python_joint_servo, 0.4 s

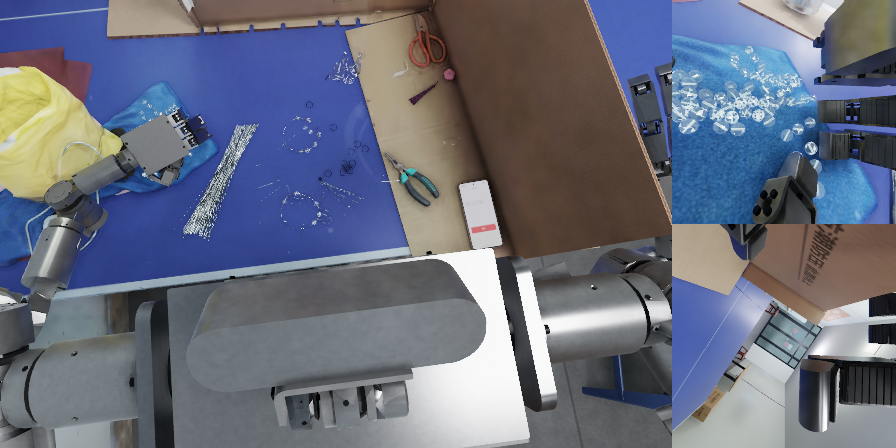R joints -157 58 -72 122 8 87 158, 263 -500 345, 94 0 -34, -34 1 -94, 124, tips -60 -28 152, -103 -170 146, -79 -190 142, -5 -90 64. L joints -100 -49 -64 68 -144 -61 -31, 468 318 16, 31 12 -94, 73 -67 16, 16, tips -57 94 116, -56 114 112, -32 137 121, -11 105 32. Camera 65 -2 910, 17 -2 -99, -12 -99 0
right.servo_j([-2.746, 1.019, -1.253, 2.123, 0.145, 1.517, 2.766])
right.gripper.move(0.124)
right.move_thumb(-0.060, -0.028, 0.152)
right.move_index(-0.103, -0.170, 0.146)
right.move_middle(-0.079, -0.190, 0.142)
right.move_ring(-0.005, -0.090, 0.064)
left.servo_j([-1.746, -0.847, -1.120, 1.178, -2.507, -1.070, -0.547])
left.gripper.move(0.016)
left.move_thumb(-0.057, 0.094, 0.116)
left.move_index(-0.056, 0.114, 0.112)
left.move_middle(-0.032, 0.137, 0.121)
left.move_ring(-0.011, 0.105, 0.032)

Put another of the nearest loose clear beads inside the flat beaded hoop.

right.move_index(-0.103, -0.169, 0.146)
left.servo_j([-1.752, -0.857, -1.117, 1.153, -2.501, -1.086, -0.532])
left.gripper.move(0.017)
